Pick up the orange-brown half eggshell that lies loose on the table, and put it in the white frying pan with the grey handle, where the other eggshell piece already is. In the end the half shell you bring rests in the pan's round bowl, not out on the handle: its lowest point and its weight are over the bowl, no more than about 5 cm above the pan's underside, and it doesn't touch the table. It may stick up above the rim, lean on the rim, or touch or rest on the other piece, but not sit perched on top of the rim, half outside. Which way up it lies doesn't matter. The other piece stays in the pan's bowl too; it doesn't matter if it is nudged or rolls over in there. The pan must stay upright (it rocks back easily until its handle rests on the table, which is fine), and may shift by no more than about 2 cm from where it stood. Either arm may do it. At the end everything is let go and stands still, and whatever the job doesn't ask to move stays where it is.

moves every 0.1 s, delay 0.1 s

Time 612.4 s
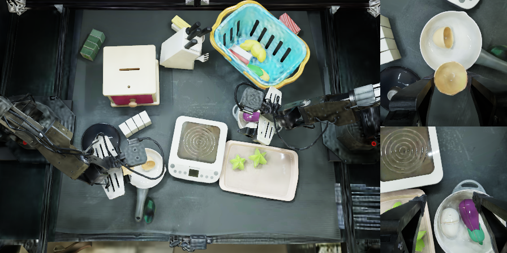C576 R537742317442580517530502595062 L458743282532594512533500406039

L500502500
L500503501
L500503501
L500503501
L501502501
L501502501
L500503500
L500502500
L501502501
L501502501
L503512500
L504523499
L506532501
L509535502
L510532504
L509529506
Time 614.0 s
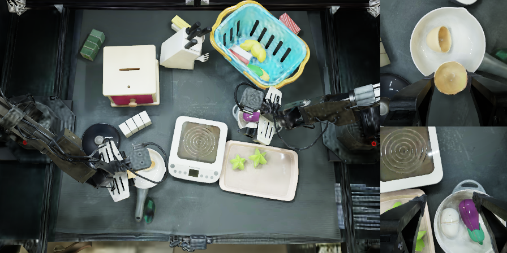C576 R537742317442580517530502595062 L460753281532594511533500405039

L506522506
L505517505
L504510504
L502507504
L501504504501499501514
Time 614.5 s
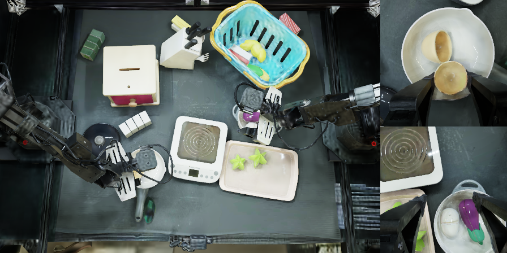C576 R537742317442580517530502595062 L463760282532594511532501405039

L501503504501499501511
L501503503500499500507
L501502503
L501502503
L500502504
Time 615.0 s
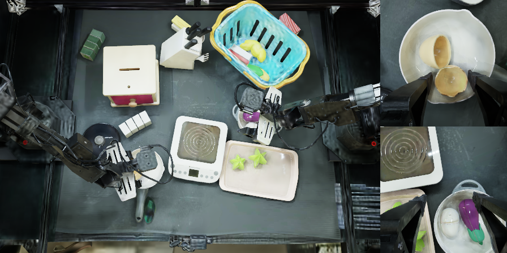C576 R537742317442580517530502595062 L463760282532594511532501405050

L500502504
L500502504
L501502504
L500502503
L500502503
L499502503
L500501502
L500501502
L500501502
L500501502
L500502502
L500501502
L499501502
hold
L501494502
L503486502
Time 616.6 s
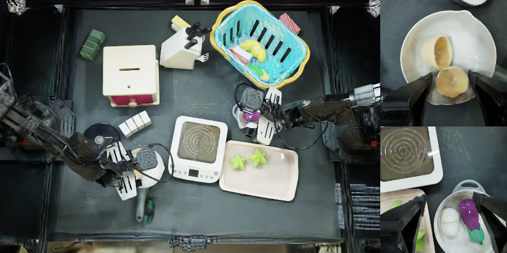C576 R537742317442580517530502595062 L463761282532594512533501406050

L503473501500499500512
L506461498499499499512
L501456495499500498508
L498454494
L496461492
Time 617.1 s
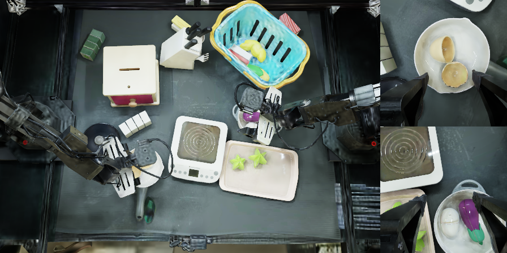C576 R537742317442580517530502595062 L462751284529595514534503406062

L495469490
L499481491
L501488493
L504492494
L504492494
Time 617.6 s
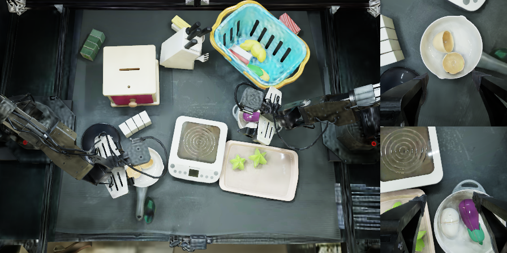C576 R537742317442580517530502595062 L459743283529595514535503406062

L504492494498502498500
L504492494
L504493495
L505493495
L505492495
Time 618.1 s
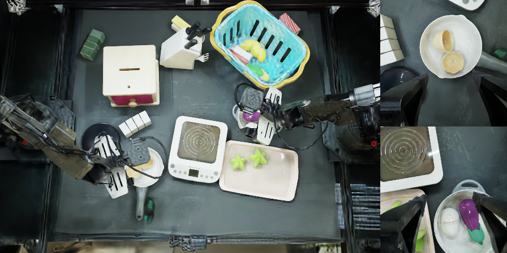C576 R537742317442580517530502595062 L459743283529595514534503406062

L505493495
L505493495
L505493495
L504493495
L504493495
L504494495
L504495496
L504495496
L504495495
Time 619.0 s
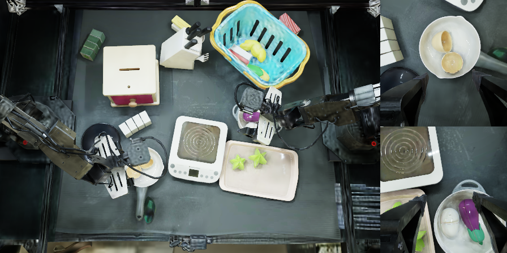C576 R537742317442580517530502595062 L459743283530595513534502406062

L503495496
L503495496
L503495496
L503495497
L503495496
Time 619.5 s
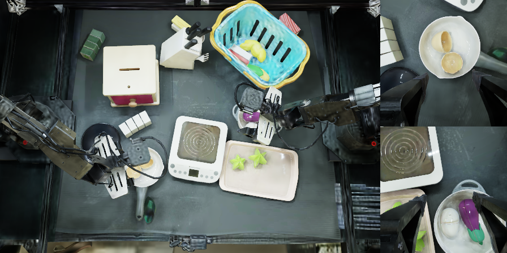C576 R537742317442580517530502595062 L459742283530595513534502406062

L503495496
L503495496
L503495496
L503495496
L503495496
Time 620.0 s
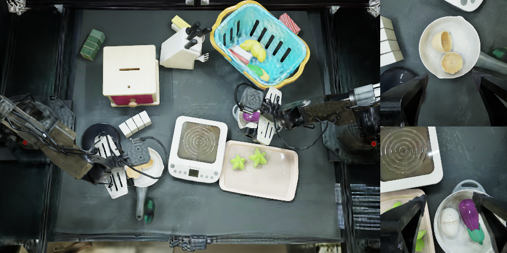C576 R537742317442580517530502595062 L459742283530595513534502406062

L503495496
L503496496
L504495497
L503495496
L503495495
L503496496
L503495496
L503495497
L503496497
done
